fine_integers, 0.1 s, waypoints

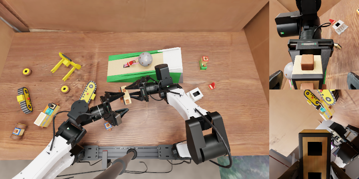R 273 -3 177, -10 98 -19, -69 -21 -69, 31. L 211 11 222, 40 -90 -19, -70 -17 -69, 75. Camera 53 -33 850, 33 0 -95, -1 -100 0
27344,-342,17689,-17015,6030,6424,3127,21113,1064,22236,12778,-18549,18301,7518

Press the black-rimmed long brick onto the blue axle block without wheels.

27355,-342,17702,-17057,6105,6325,0,22107,454,22836,13206,-18399,18566,7536
